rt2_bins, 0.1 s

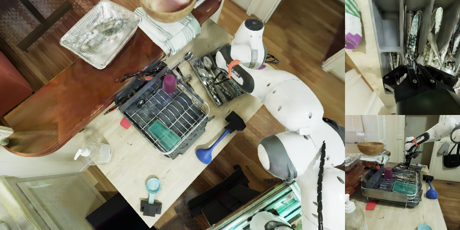R 723 -277 38, 0 0 -100, 3 100 0, 11. Camera 442 217 915, 23 -13 -97, -49 -87 0

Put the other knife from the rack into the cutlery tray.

0 129 128 128 128 128 128 181
